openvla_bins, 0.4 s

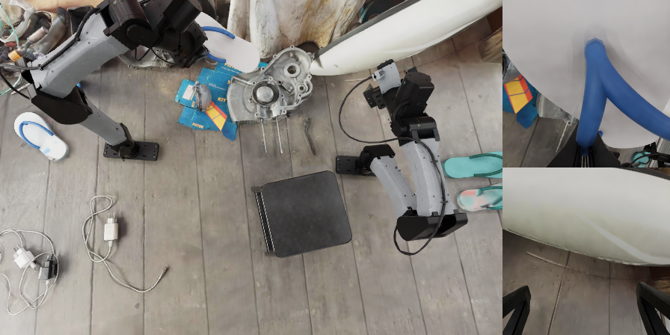R 431 -281 761, 14 -76 64, 75 -33 -57, 97. L -129 -321 661, 37 -23 90, 72 -54 -43, 5. Camera 890, 0 -19 -98

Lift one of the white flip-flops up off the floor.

84 128 117 148 131 74 254 172 129 128 146 132 132 0
